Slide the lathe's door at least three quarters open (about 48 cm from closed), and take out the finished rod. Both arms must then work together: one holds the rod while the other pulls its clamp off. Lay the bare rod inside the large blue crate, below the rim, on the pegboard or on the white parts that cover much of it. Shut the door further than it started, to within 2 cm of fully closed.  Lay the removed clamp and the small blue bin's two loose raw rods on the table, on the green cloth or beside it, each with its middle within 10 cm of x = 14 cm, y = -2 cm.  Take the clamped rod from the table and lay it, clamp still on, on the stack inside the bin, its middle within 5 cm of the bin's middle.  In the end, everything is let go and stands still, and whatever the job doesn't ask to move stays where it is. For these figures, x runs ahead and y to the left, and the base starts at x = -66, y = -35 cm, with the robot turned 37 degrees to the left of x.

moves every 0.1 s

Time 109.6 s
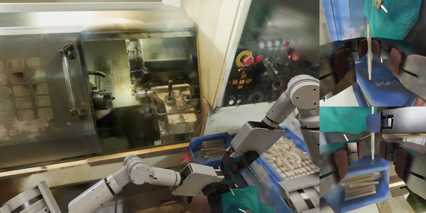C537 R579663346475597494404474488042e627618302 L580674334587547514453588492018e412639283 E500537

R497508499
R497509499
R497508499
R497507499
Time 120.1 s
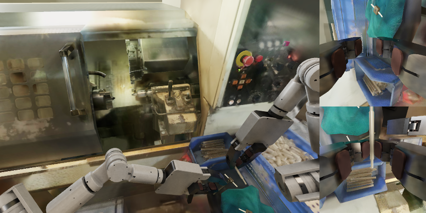C537 R579650344475596492404474488021e624610309 L564665331587547514453588493044e398641282 E500537

R501494500e509493501
R503495501
R501495501
R501495500
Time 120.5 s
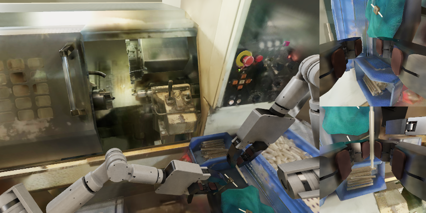C537 R580648344475596493404474488021e626608310 L564665331587547514453588493044e398641282 E500537

R501496500
R500497501
R500497500e508495500
R501497500e509495500
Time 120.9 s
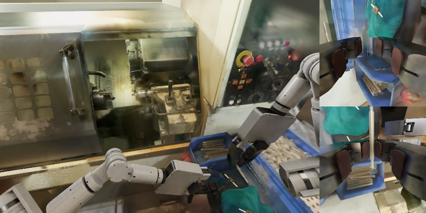C537 R580647344475596492404474488021e627607310 L564665331587547514453588493044e398641282 E500537

R503497501
R501497500
R500497500
R500497500
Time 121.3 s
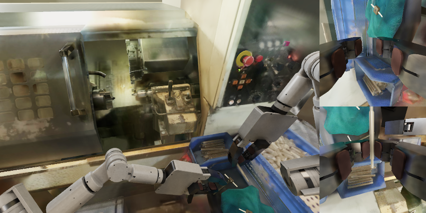C537 R580646344475597493404474488021e628606311 L564665331587547514453588493044e398641282 E500537

R500497500
R500498500
R500498500
R501497500e506496500
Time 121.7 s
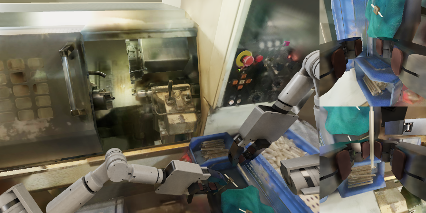C537 R580645344475596493404474487021e628605311 L564665331587547514453588493044e398641282 E500537

R501497501e507495500
R502498501
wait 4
Le500500500
L498499501502501501500e499498503
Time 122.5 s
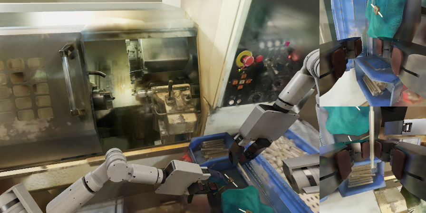C537 R581644344475596493404474488021e630604311 L564665331587547514453588493044e398641283 E500537

L495499502505504503500e497496507
L492498504508506504500e496493511
L489497507511507505500e494491514
L486497508513508506500e493488517
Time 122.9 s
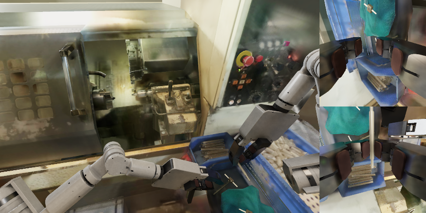C537 R581644344475596493404474488021e630604311 L560664333585551513448585509044e396637288 E500537

L483495509515510507500e492486520
L479495511517511509500e492483522
L477493514519512510500e491480524
L474492515520514511500e490477526
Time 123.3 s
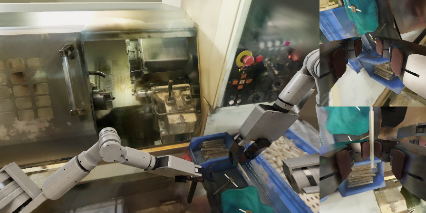C537 R581644344475596493404474488021e630604311 L550662337579559513441570541044e393630297 E500537

L470491516521516512500e489474526
L466490518522517512500e488471526
L462488520523517513500e487468526
L458487521523518515500e488465526
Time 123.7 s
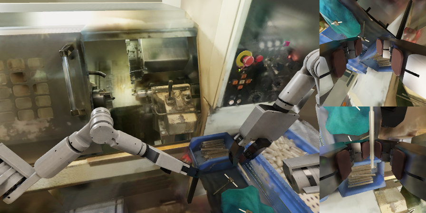C537 R581644344475596493404474488021e630604311 L535659344570570514447538575044e387618308 E500537

L456483523523519516500e488462526
L452480524523520517500e488460524
L449478524523520518500e487458521
L447475525522520518500e485457519
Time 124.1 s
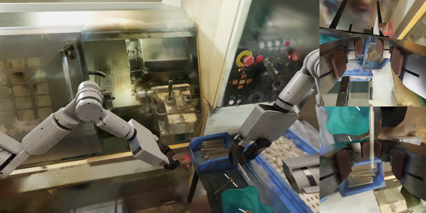C537 R581644344475596493404474488021e630604311 L516652352557580520466501594044e383603317 E500537

L444472525522521519500e485455517
L441470524521520520500e485454514
L439466523519520521500e486452512
L438463521518520522500e487452509
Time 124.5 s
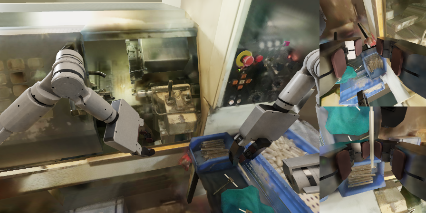C537 R581644344475596493404474488021e630604311 L487638362536588531509463593044e376581324 E500537

L437460520517519522500e487453506
L437459517516518523500e487453503
L437456514514518523500e487454500
L438455511512517523500e487456497
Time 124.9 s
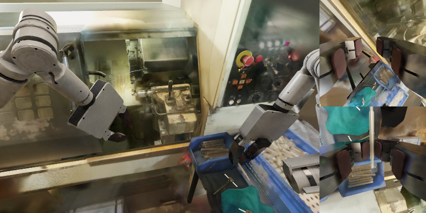C537 R581644344475596493404474488021e630604311 L459621368515589544550455574044e370562325 E500537

L440454509511515522500e487457495
L441453506510514522500e488459493
L442454502508512522500e489461491
L446456499506511521500e489464490
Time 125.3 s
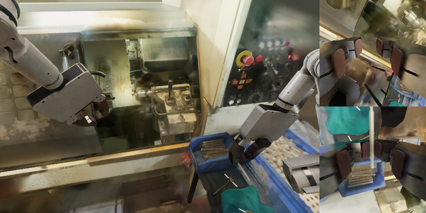C537 R581644344475596493404474488021e630604311 L436604370498585553575466557044e366546322 E500537

L450457497505510519500e489467489
L453459495505509518500e489471488
L456462494504508517500e491473488
L461465493503506515500e492476488
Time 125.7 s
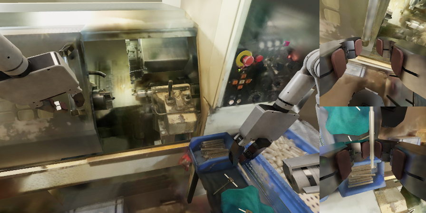C537 R581644344475596493404474488021e630604311 L413585367481578560590489542044e361533317 E500537

L465469492502505514500e494479489
L471473492501504512500e494482490
L476478492501503509500e495485491
L481483493501503507500e495489493
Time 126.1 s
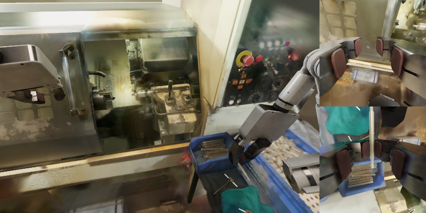C537 R581644344475596493404474488021e630604311 L402576364473573562593503537044e359526313 E500537

L487488495500502505500e497492495
L493493498500501503500e500495497
L497497500e500498499
hold
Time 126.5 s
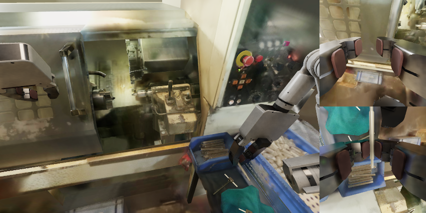C537 R581644344475596493404474488021e630604311 L398573362470572563593508535044e358524312 E500537

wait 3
Re501500500
R502500500501498500500e502500499
R506500501502495500500e505500498
R510500502502494500500e507499498
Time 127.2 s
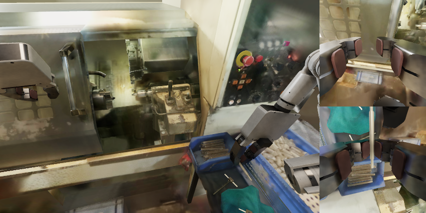C537 R583644345475597493405474483021e631604311 L398573362470572563593508535044e358524312 E500537

R513500502503493500500e509499497
R514500503504491500500e511498496
R517501503504490499500e513497496
R520500503504489499500e515497495
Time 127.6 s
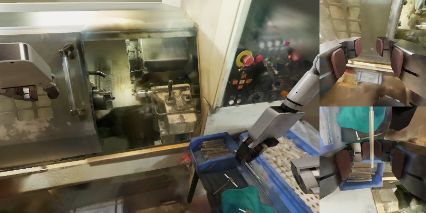C537 R588644346476597495408476470021e635603309 L398573362470572563593508535044e358524312 E500537

R522500503504487499500e516496494
R524500502505486499500e517497493
R525500502505486499500e518497492
R526500502505485499500e519496491
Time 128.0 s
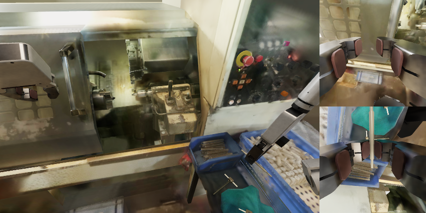C537 R598644347479598497416480449021e643602306 L398573362470572563593508535044e358524312 E500537

R528499501505484498500e520495490
R530499500505483498500e520495489
R530499500505482498500e520495488
R530499499505483498500e520495488
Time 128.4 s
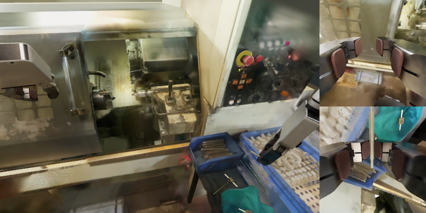C537 R612644347482598500436488424021e652599301 L398573362470572563593508535044e358524312 E500537

R531498499505483497500e520495487
R530498498505482497500e520494487
R530498497505482497500e520495485
R530498496505483497500e519495485
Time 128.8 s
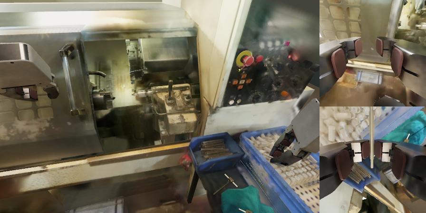C537 R624643346486599503460497408021e660597296 L398573362470572563593508535044e358524312 E500537

R530497496504483497500e518494485
R527497496503483497500e516493486
R526497495503484497500e515494486
R526497495503485497500e515495486
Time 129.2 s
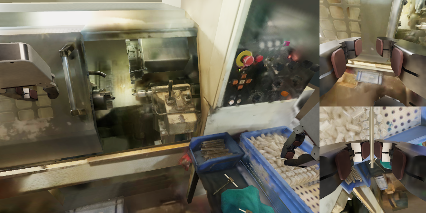C537 R636642344489599505485503401021e667594290 L398573362470572563593508535044e358524312 E500537

R524497495503486497500e514495486
R522498494503487497500e512496487
R520498494502488498500e511496488
R518498495501489498500e509495490
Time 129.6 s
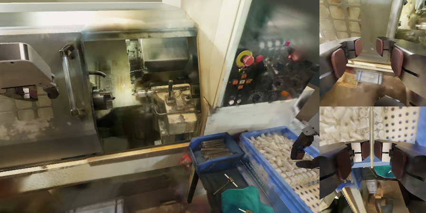C537 R645640342492599507506507400021e672592285 L398573362470572563593508535044e358524312 E500537

R515498496501490498500e508495491
R512498496501492498500e507497492
R511498497501494498500e505498493
R508499498501496499500e504499495
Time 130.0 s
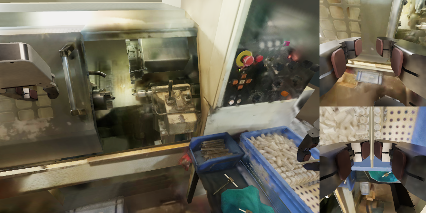C537 R650640340494600507518508402021e675591282 L398573362470572563593508535044e358524312 E500537

R504499498e502500497
Re501500499
hold
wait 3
R499506500
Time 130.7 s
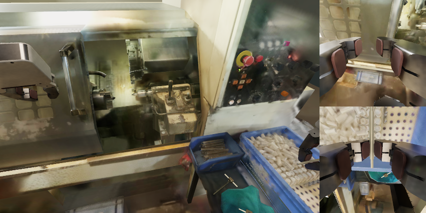C537 R650639340494599508518509402021e675591281 L398573362470572563593508535044e358524312 E500537

R498512500
R497514500
R497514499e494515500
R498514499e493516500
